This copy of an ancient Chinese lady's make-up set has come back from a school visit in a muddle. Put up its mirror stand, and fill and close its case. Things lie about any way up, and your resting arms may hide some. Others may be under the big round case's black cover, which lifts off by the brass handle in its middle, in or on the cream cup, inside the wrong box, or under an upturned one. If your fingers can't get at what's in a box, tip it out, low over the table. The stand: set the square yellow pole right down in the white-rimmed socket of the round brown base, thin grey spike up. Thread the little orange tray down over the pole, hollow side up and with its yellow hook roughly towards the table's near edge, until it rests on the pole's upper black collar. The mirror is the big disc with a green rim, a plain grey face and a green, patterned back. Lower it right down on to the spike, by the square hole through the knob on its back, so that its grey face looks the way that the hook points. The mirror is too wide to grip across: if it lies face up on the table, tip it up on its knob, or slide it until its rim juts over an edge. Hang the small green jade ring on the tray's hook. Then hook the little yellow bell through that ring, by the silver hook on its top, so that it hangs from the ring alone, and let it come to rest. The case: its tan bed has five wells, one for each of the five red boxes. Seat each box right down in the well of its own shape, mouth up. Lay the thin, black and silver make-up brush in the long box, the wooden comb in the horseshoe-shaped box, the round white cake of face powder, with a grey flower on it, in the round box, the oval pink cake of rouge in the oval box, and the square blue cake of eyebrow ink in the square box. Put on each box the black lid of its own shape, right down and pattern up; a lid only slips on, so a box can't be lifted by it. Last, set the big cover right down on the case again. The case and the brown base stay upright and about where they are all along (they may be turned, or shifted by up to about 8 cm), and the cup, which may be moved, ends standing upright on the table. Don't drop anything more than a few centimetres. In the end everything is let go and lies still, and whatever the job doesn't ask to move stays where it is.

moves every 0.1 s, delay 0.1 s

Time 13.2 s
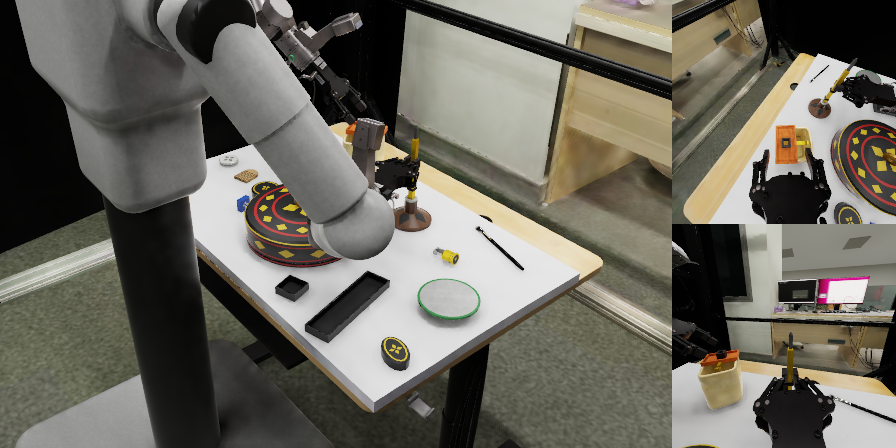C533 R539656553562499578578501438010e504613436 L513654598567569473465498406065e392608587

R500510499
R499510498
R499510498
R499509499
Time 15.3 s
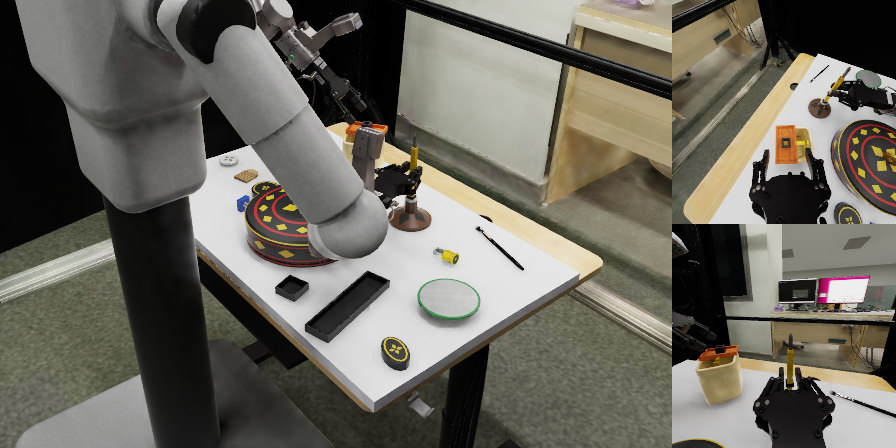C533 R539660553562499578578501438021e503614438 L513654598567569473465498406065e392608587

R500502498
R500502499
R500502499
R497502495
R494502491
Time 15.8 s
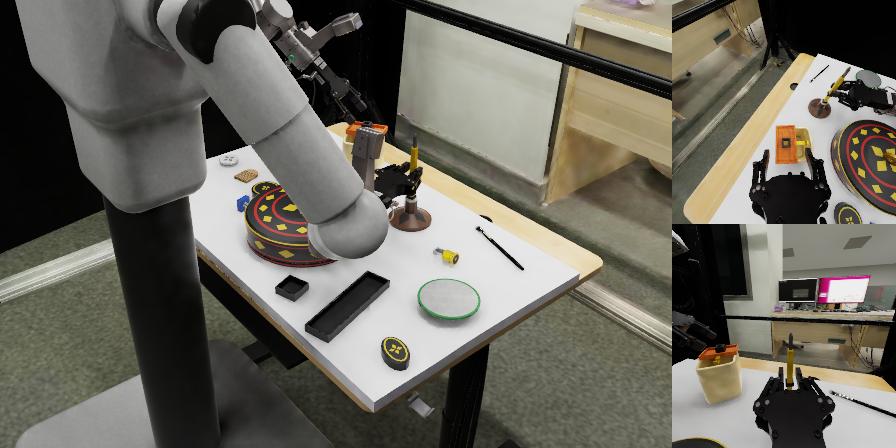C533 R539660553562499578578500438021e503614437 L513654598567569473465498406065e392608587

R493503490
R496503493
R497502494
R496502493
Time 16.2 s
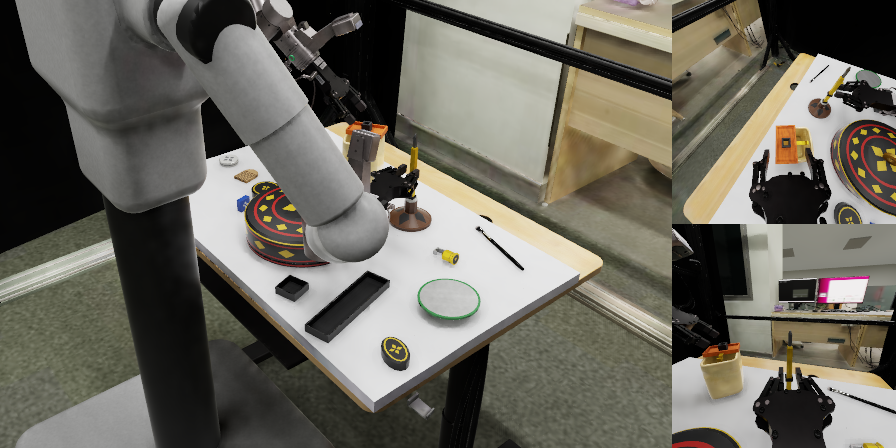C533 R537660551562499578578500438021e503614436 L513654598567569473465498406065e392608587

R495503493
R494503493
R496502494
R498502496
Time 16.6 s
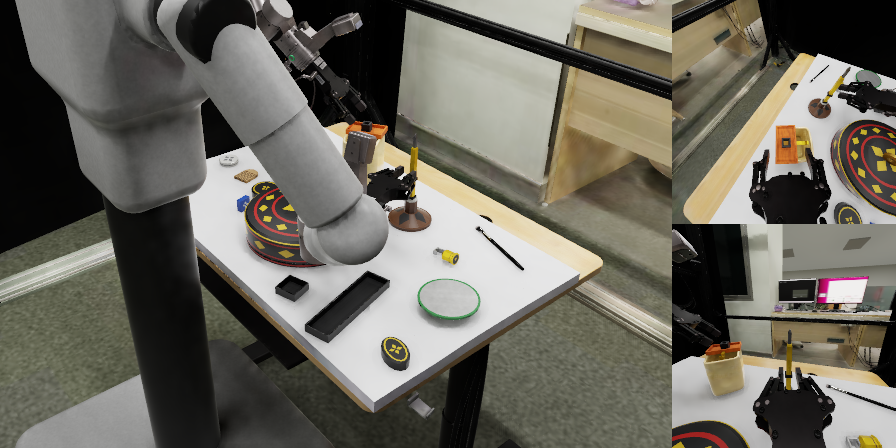C533 R535660549562499578578500438021e503614434 L513654598567569473465498406065e392608587

R499502497
R499502498
R500502498
R500502498
R500502498
R500502498
R500502498
R499502499
hold
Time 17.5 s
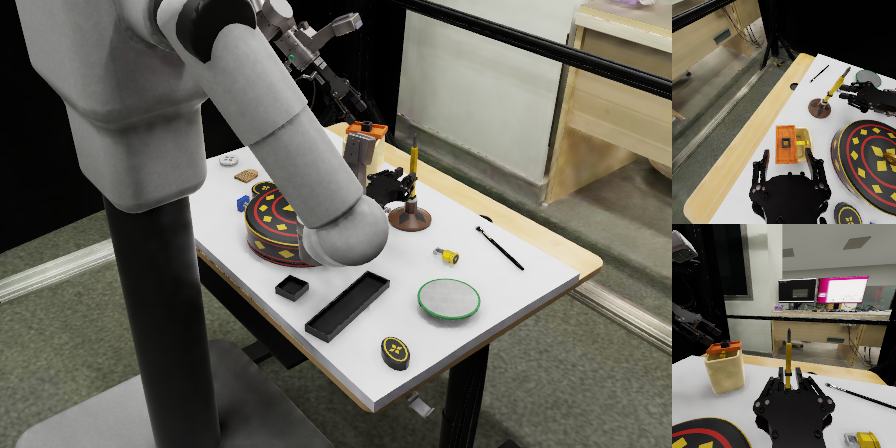C533 R535660548562500578578500438021e503614434 L513654598567569473465498406065e392608587

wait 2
L501508500
L501514500501500500500
L501516499
L500510498
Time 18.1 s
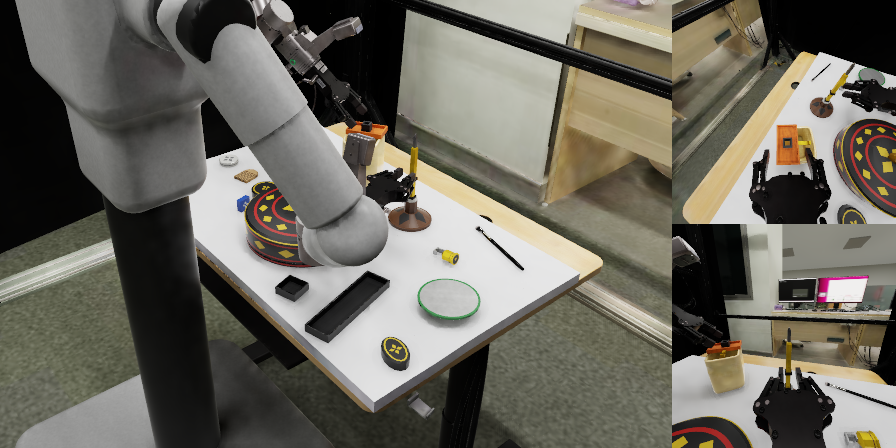C533 R535661548562500578578500438021e502614434 L514657598567569474465499406065e392608587

L500508499501499501500
L501509499
L500510497
L500509499
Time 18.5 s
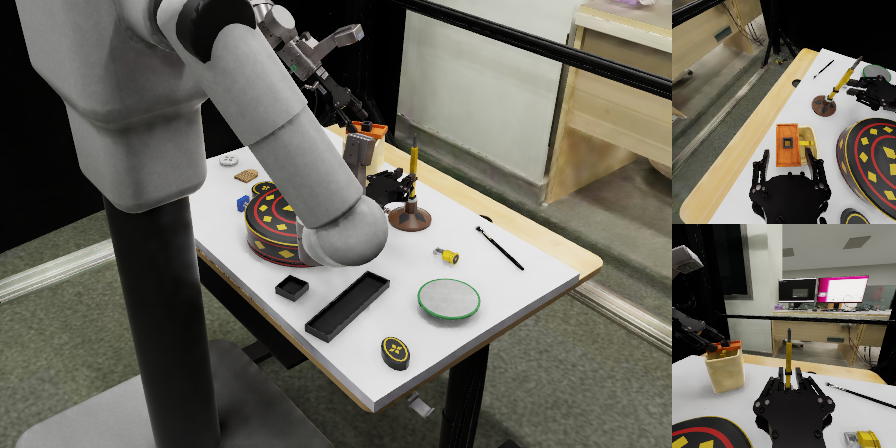C533 R535661548562500578578500438021e502614434 L514660598567570475465500406065e393609586

L500509500
L501508499
L500506499
L500504499
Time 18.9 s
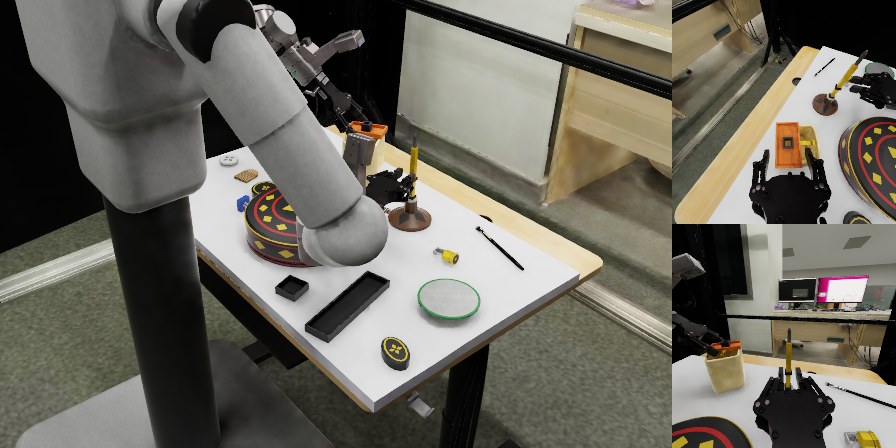C533 R535661548562500578578500438021e502614434 L515662598567570475465500406065e393610585

L500502499
L500502499501500501460
L500502499501500501460
L500500498500500500460
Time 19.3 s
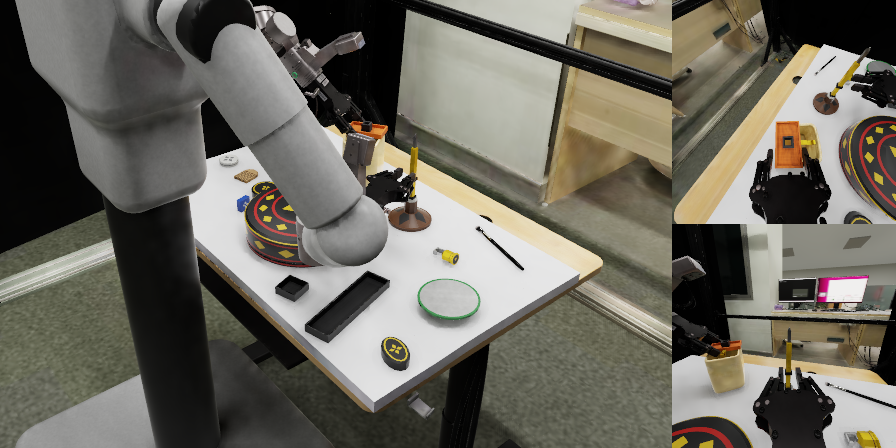C533 R535661548562500578578500438021e502614434 L514663598566571476465500406046e394610585

L500499499500500500460
L500500499500500500460
L500500500500500500460
hold
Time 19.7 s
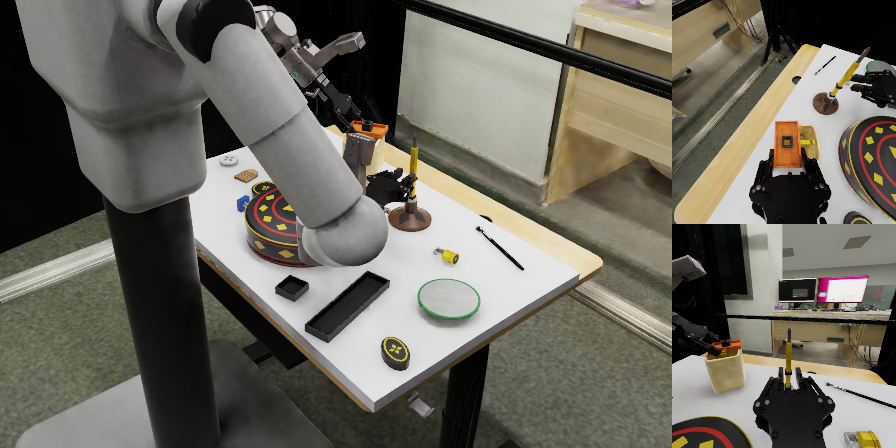C533 R535661548562500578578500438021e503613432 L515663598566571476465500406046e393610585

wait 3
R502501491504499508500 L500488499
R503502481507498515500 L500477499
R505502477507498515500 L504468493500502499490
R504501479506497514500 L506466487500503499490
R503500485504498510500 L505474488500503499490
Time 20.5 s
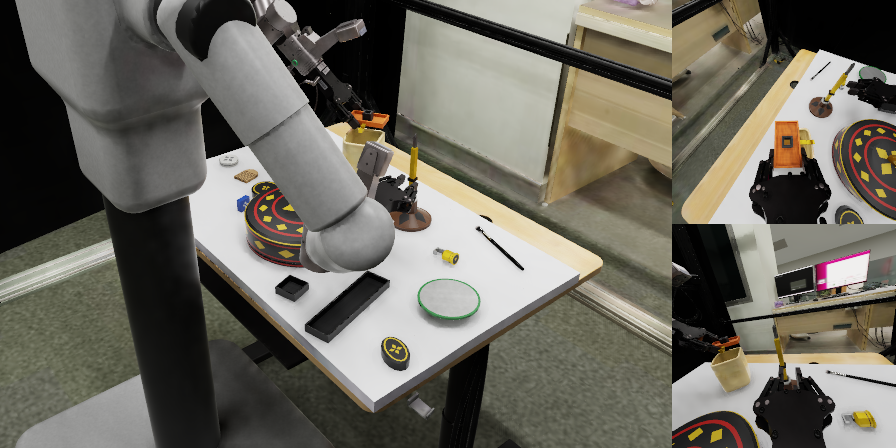C533 R536662541559505581578524442021e504610426 L515653595566571474464499407046e393608587

R503500485504499509500 L505476486501503499490
R502501484506498513500 L506474482501503500490
R503501485505498510500 L506475484500504500490
R503500484505498510500e498493483 L508478481500504500490
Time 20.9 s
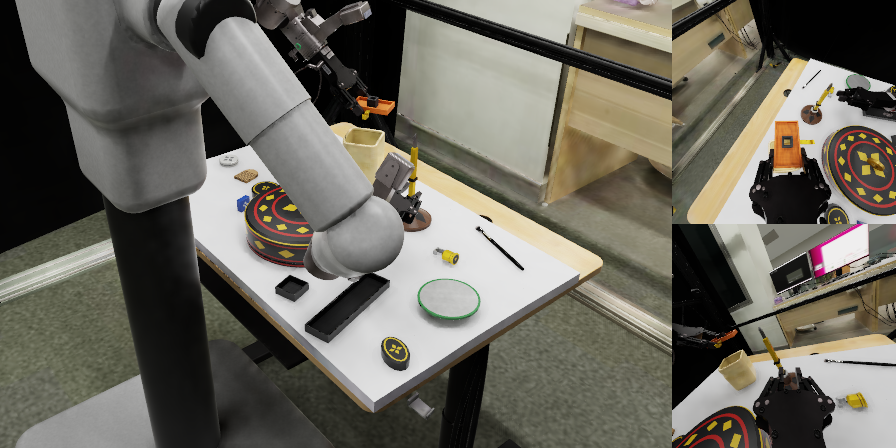C533 R537663535556508583574540446021e506607420 L517643589564571471459500409046e395607588

R502501482506498513500e496492480 L509480475500503500490
R504502483504500510500 L508483476500503499490
R503501485504499510500 L509488475501503499490
R502500484506498513500 L510491470501504500490
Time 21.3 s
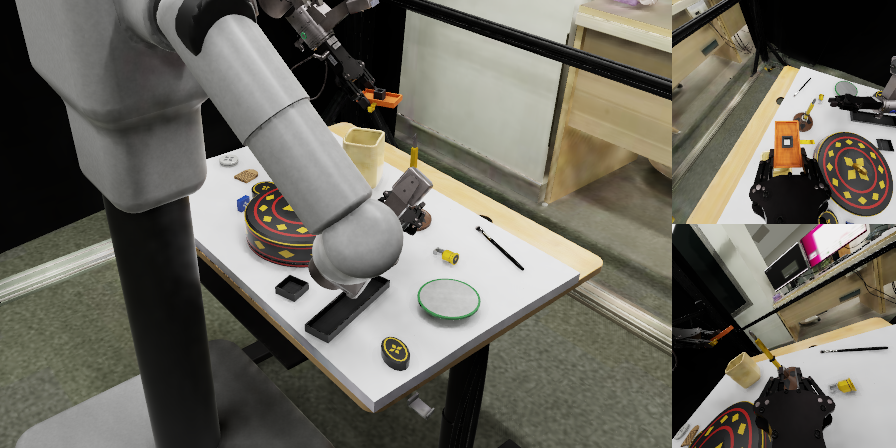C533 R537663529552511585567556452021e505604414 L520637580563571470457500410046e399607588

R504500484504499509500 L509493472500504499490
R503500484505498510500 L509497473500503499490
R503501482507497514500 L510500469500503500490
R504501485504499509500e494494486 L508500473499504500490
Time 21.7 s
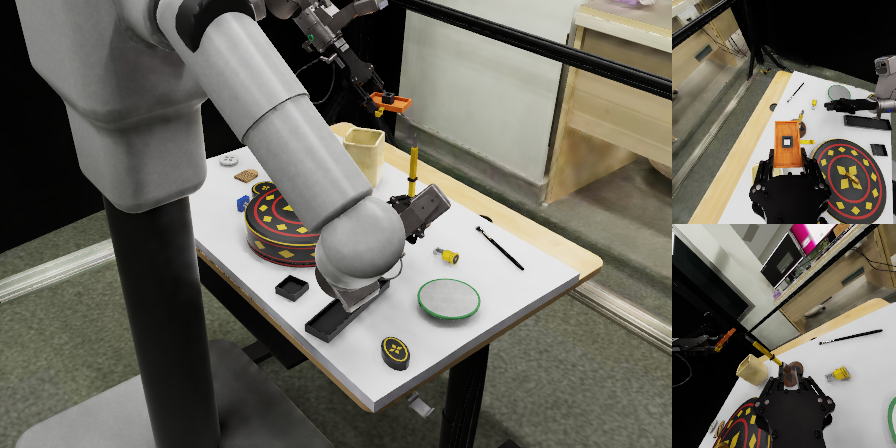C533 R538664522547512587557572459021e505600408 L524636568562571466452500412046e403608586

R503501484504499510500e494494486 L508500477500504500490
R502501480507498516500 L509502476500504500490
R506502475507498516500 L509502473500504500490
R506501476507498516500 L507503477500504500490
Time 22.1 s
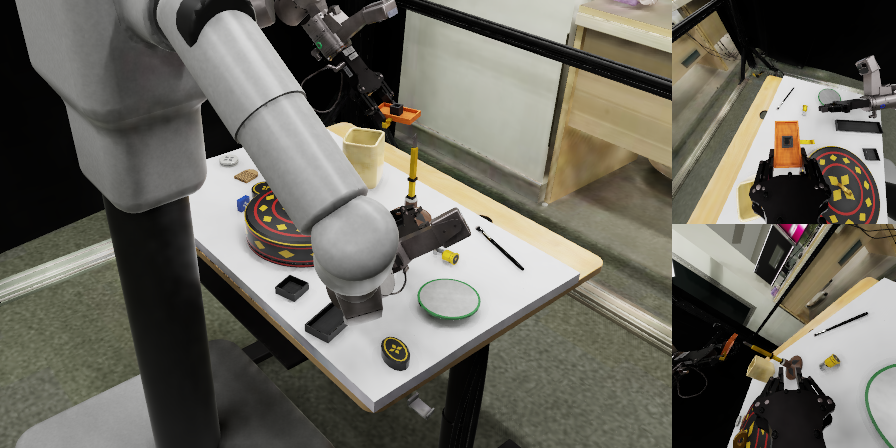C533 R539665515542513590542585468021e503596403 L527637558560571463447500415046e408609584

R506503476507498516500 L506502480500504500490
R506502476507498516500 L506503483500505500490
R506503475507498516500 L505502486500505500490
R506502475507498516500 L504502488501504500490
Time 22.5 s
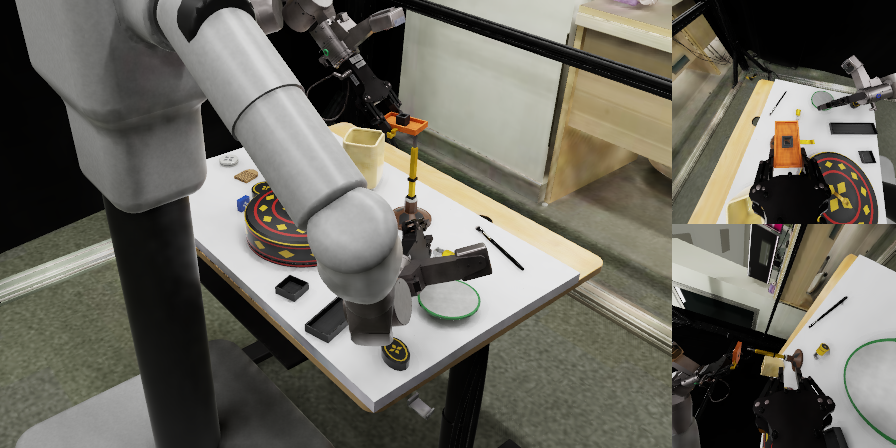C533 R540666506535512593520596480021e503592399 L529638551557571458442500419046e412609582

R506503476507498516500 L504501489501504500490
R506502476507498516500 L504501490500505500490
R506503476507498516500e493500494 L503501495
R507503476507498515500e491503495
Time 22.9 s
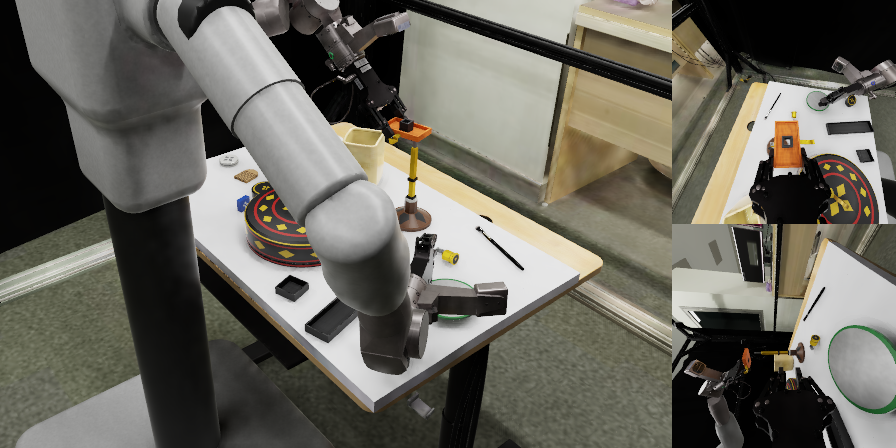C533 R541666496528510595495600491021e503591397 L530638547555571456437500422046e414608582

R506503476507499516500
R506503478507498516500
R505501487504499509500
R506501490504500508500
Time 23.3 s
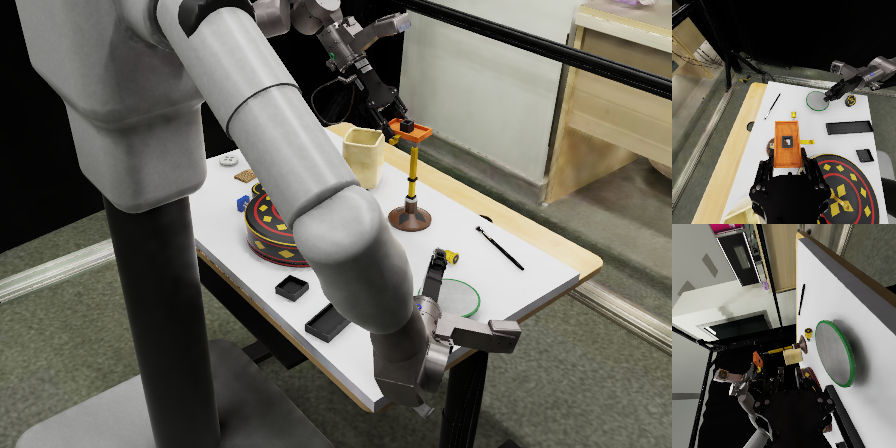C533 R543668488524507597475597499021e500592397 L530638547555571456437500422046e414608582

R503499490506498512500e491510501
R504500491504499509500e489510500
R505500491504500509500
R502501492505499510500
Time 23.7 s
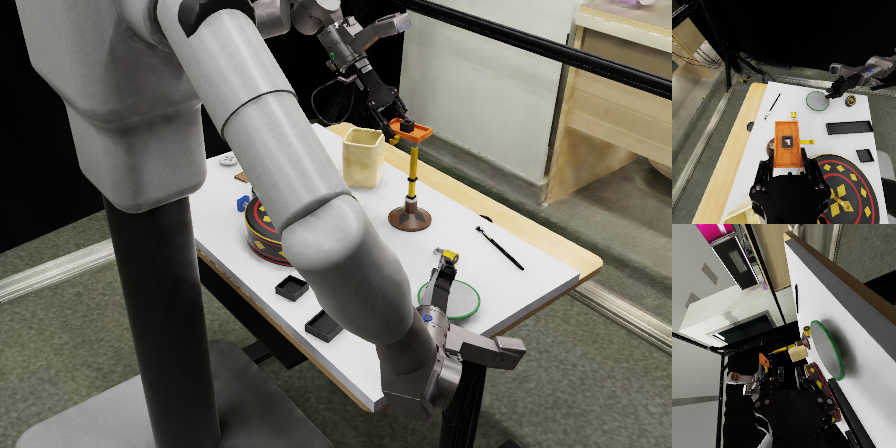C533 R543668484520503598460591505021e499595398 L530638547555571456437500422046e414608582

R504500493505499509500
R503499497503499506500
R504499497504499507500e493510504
R503499496506499511500e492513506
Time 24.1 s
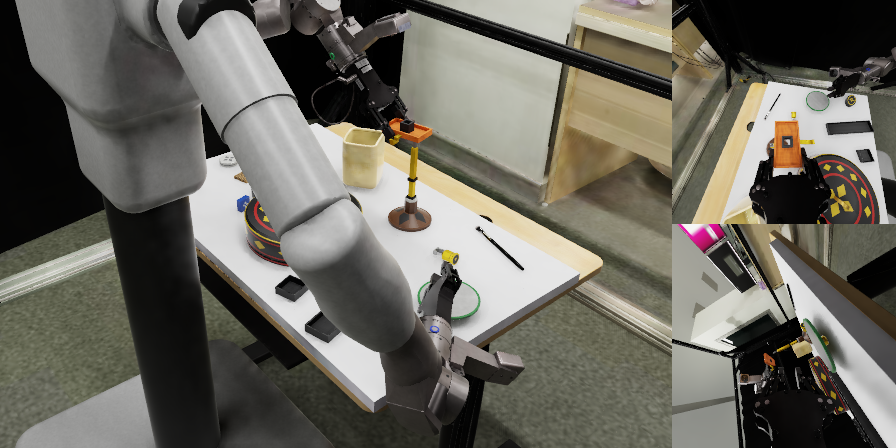C533 R543668482517500598449585509021e498597399 L530638547555571456437500422046e414608582

R504500494505500511500
R504500497502500505500
R505498500
R502498501
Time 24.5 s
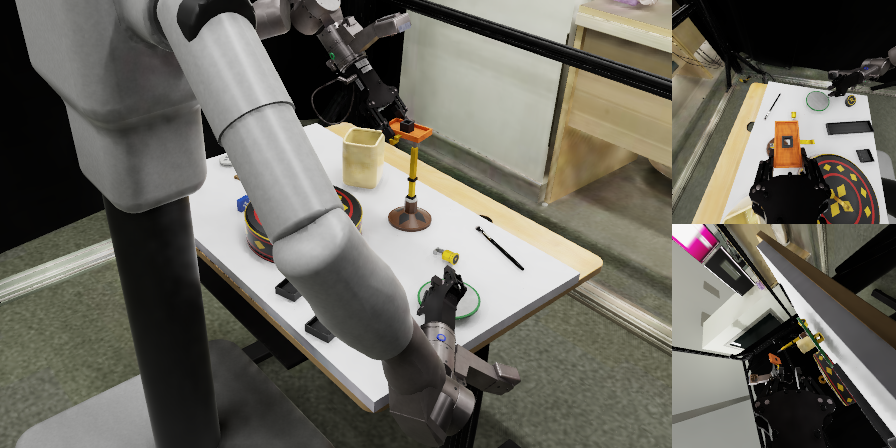C533 R544669481518498598441580512021e497600401 L530638547555571456437500422046e414608582

R502498501
R502498501
R502498501
R501498501
R501498501
R501498501
R501498500
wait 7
L505501507500500500509
L510502514500501501500
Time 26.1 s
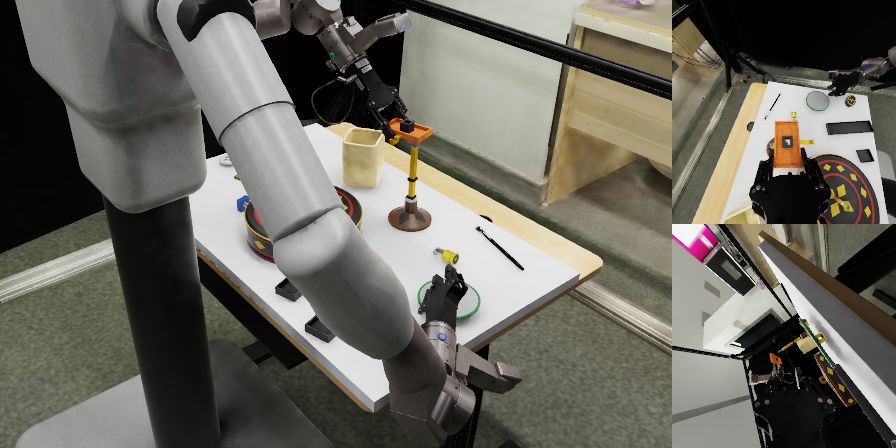C533 R544668481518497598441580513021e497600401 L531638548555571456437500422046e415607583

L511504517
L511504516500501501500
L507506509
L504507504
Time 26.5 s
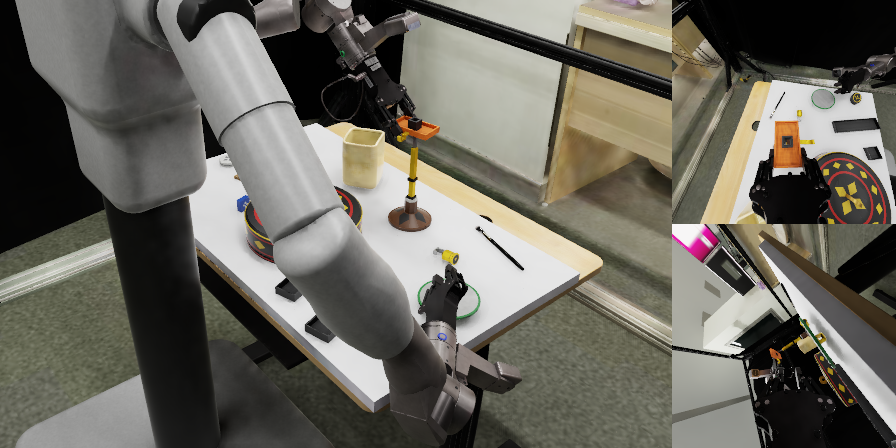C533 R544668481518497598441580513021e497600401 L535640554554571455436500423046e418605584

L501511500
L500513500
L498514500
L498514499
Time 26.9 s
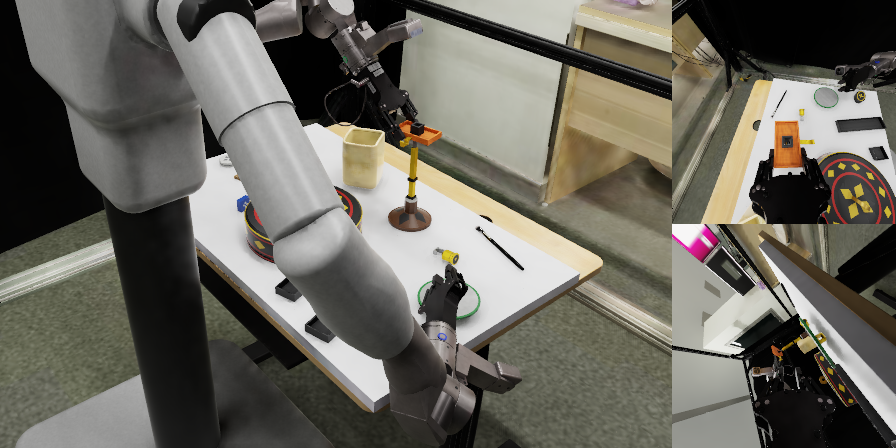C533 R544668481518497598441580513021e497600401 L536644554554571455436500423046e419605583

L499514499
L499514499
L498514499
L498514499
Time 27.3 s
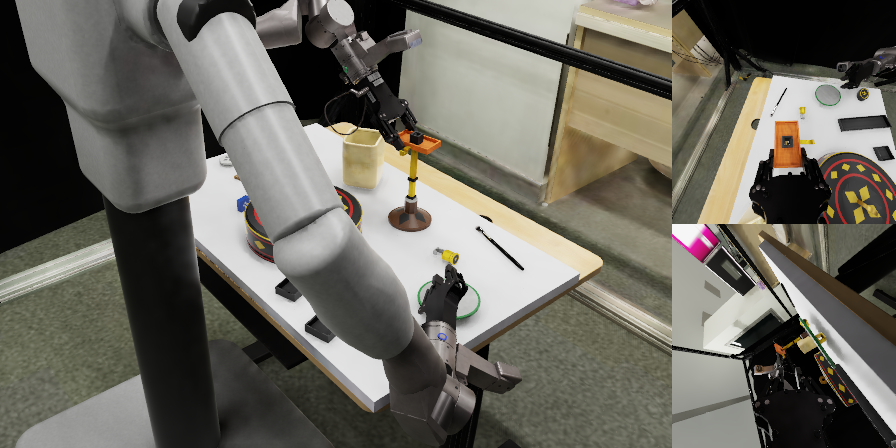C533 R544668481518497598441580513021e497600401 L536649554554571455436500423046e418607582

L499517499
L499519500
L498520499
L498520500
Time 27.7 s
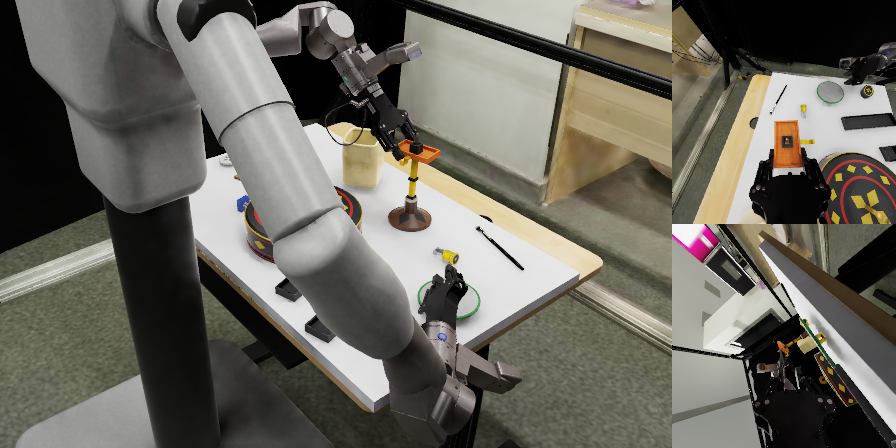C533 R544668481518497598441580513021e497600401 L537654554554571455436500423046e418608580

L497521500
L497518500
L497515500
L497510500
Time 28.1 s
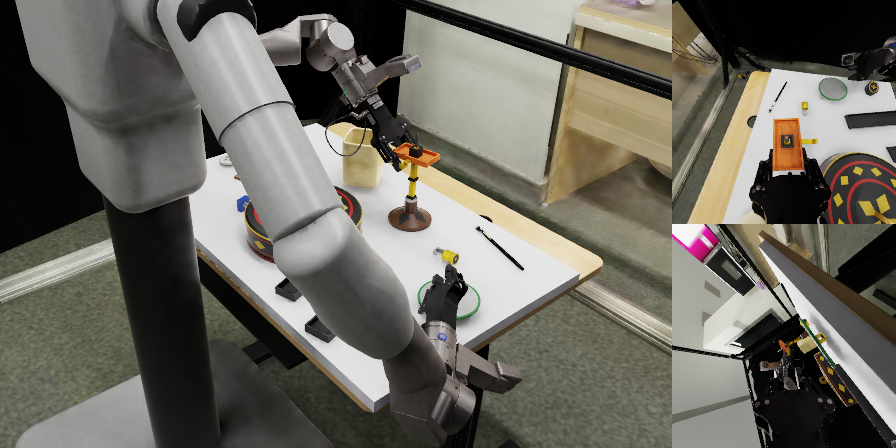C533 R544668481518497598441580513021e497600401 L536660554554571455436500423046e418609579

L497509500
L498510500
L497512501
L497513501
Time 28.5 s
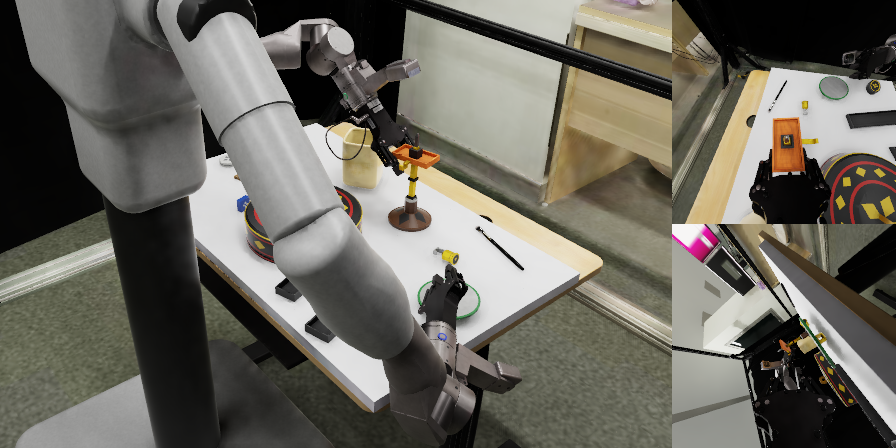C533 R544668481518497598441580513021e497600401 L536663554554571455436500423046e418609578

L498510500
L499506499
L499503500
hold
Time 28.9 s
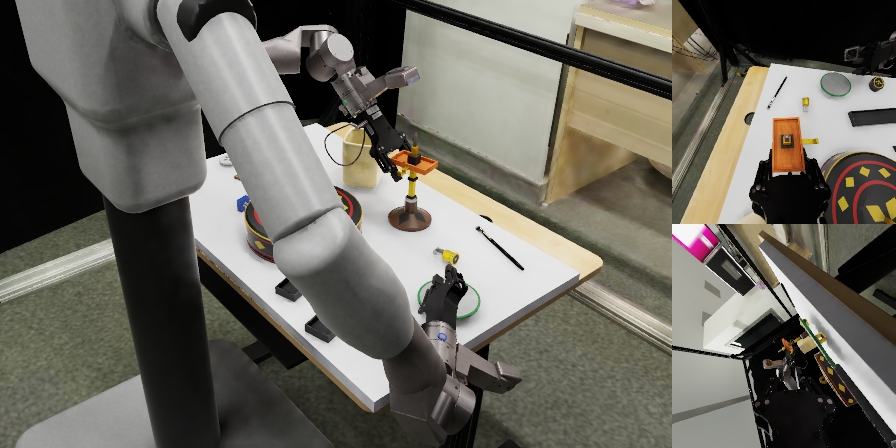C533 R544668481518497598441580513021e497600401 L536665554554571455436500423046e418610577

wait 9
L499503500
L499507500
L500508500
L500508499
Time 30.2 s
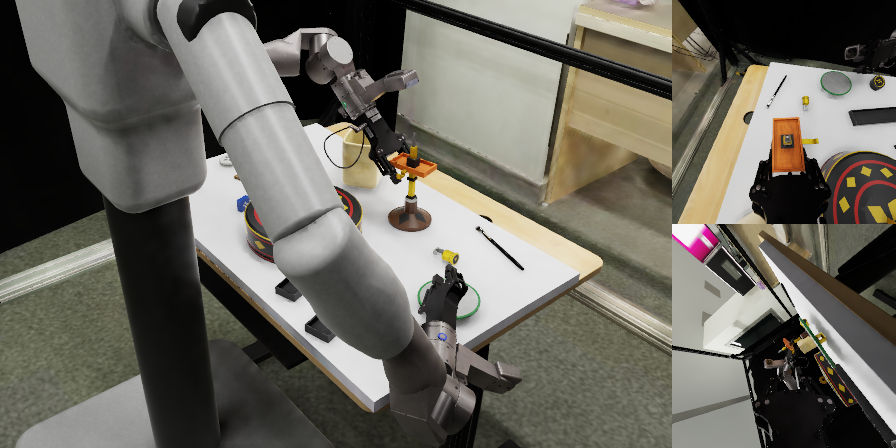C533 R544668481518497598441580513021e497600401 L536667554553571455436499423046e418610577

L500508499
L500508499
L500505500
L500505500
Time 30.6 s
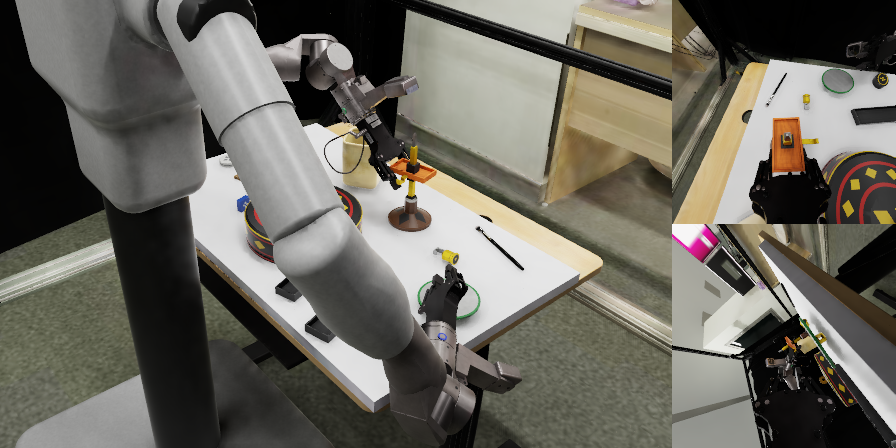C533 R544668481518497598441580513021e497600401 L536670554553571455436499423046e419611576

L500506499
L500505499
L500503499
L500501500
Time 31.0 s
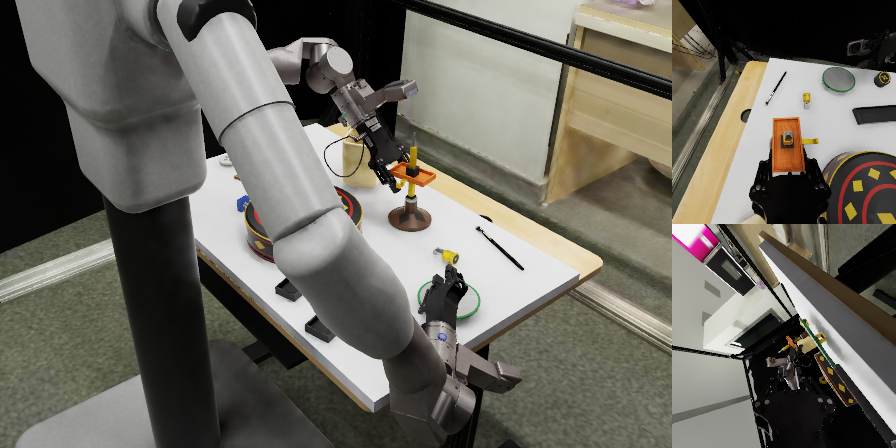C533 R544668481518497598441580513021e497600401 L536671554553571455436499423046e419611576

hold
hold
L500500500500500499514
L500500500500500499511
L500500501500500500506
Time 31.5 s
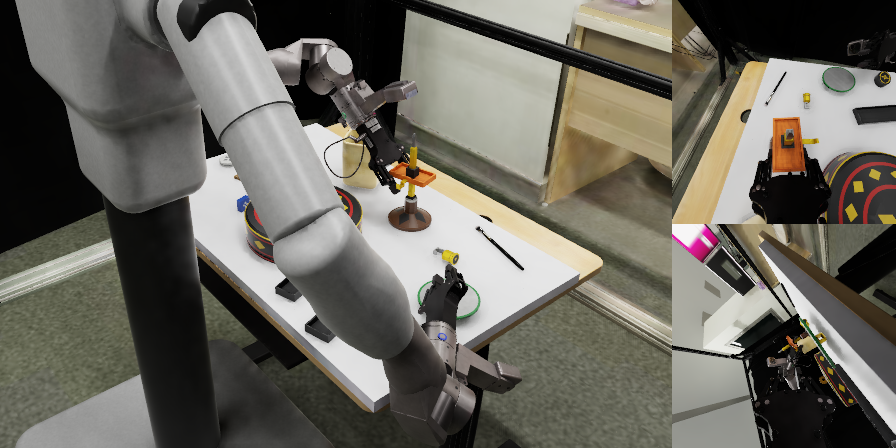C533 R544668481518497598441580513021e497600401 L535672554554571455436499423056e418611576

hold
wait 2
L494490506
L487482511
L485479514
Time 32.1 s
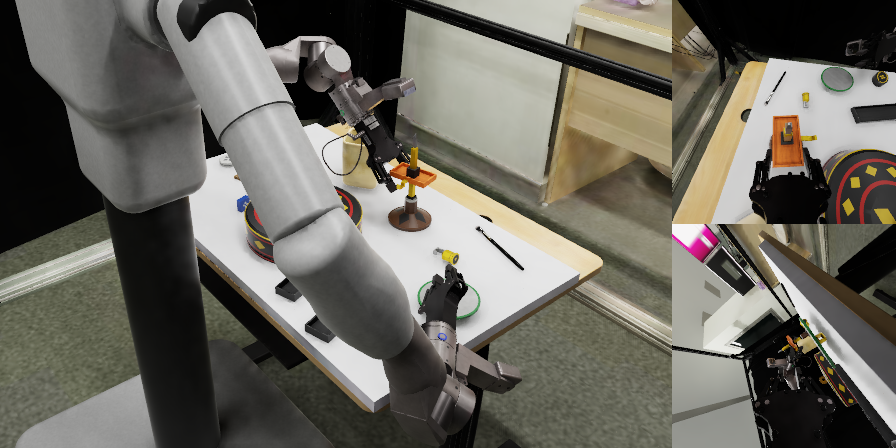C533 R544668481518497598441580513021e497600401 L533668556554571455436500423056e416611578

L484479513
L490487508
L497496503
hold
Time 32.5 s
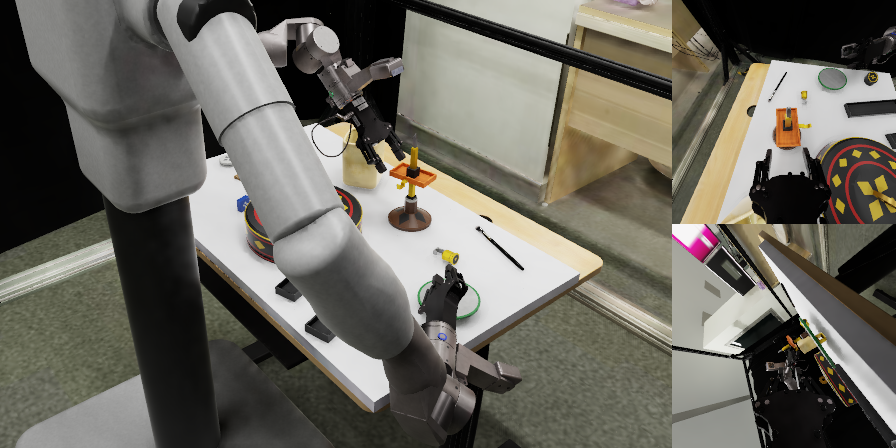C533 R544668481518497598441580513021e497600401 L529663560554571455436500423056e412610581

hold
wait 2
R501503498495498495500 L494498496503507500478
R502507495490495491500 L488496494506514499478
R503507493487494489500 L488493496508517497486
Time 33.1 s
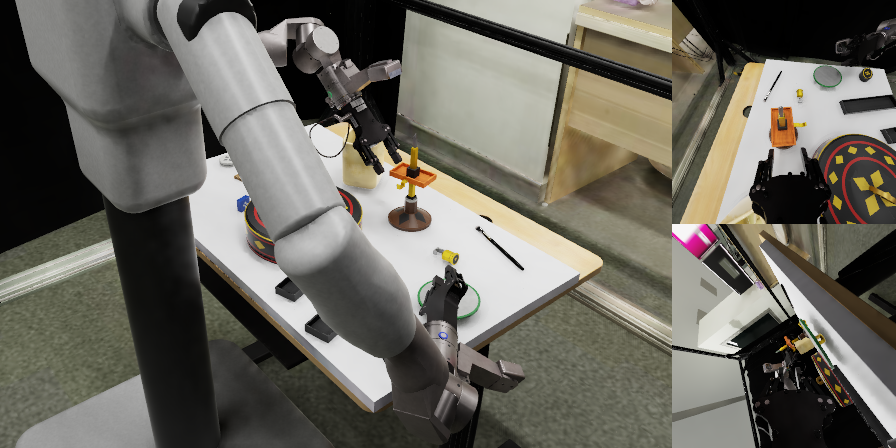C533 R544670480514503599446584505021e498598400 L526662557549573452428502430037e412609583

R503506493487494489500 L488493497509517498500
R502506493488494489500 L488494496509517498500
R501508493487494489500 L488494495509518497500
R501507493487494489500 L487495495509517498500
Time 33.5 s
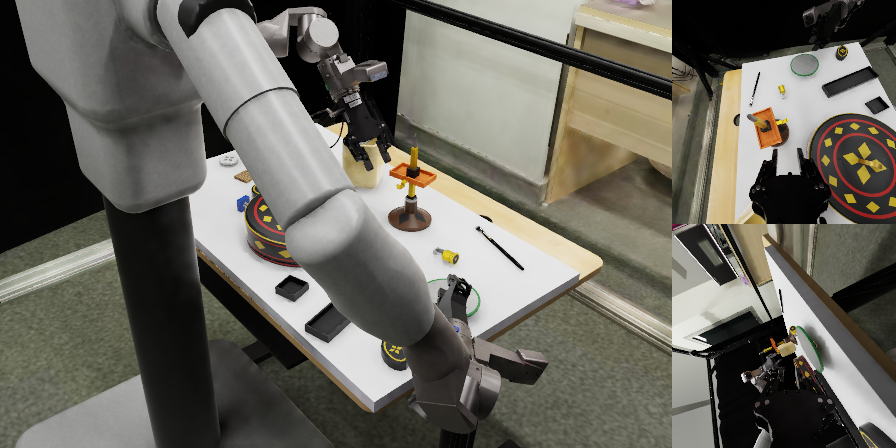C533 R546673477508521598461591484021e501591396 L521660555539577450413512452035e412604587

R502506492488493489500 L487495495508517498500e504482515
R502507493488493489500e502487493 L488495495508518498500e505480516
R503507494487494489500 L487497498510517498500
R502506493487495489500 L487496495509517498500
